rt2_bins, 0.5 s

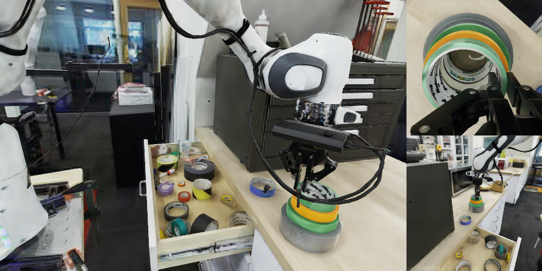R 636 -218 126, 1 0 -100, -42 91 0, 11. Camera 186 -539 439, 43 83 -36, 89 -45 4

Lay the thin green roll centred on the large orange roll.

0 128 129 129 128 129 128 128
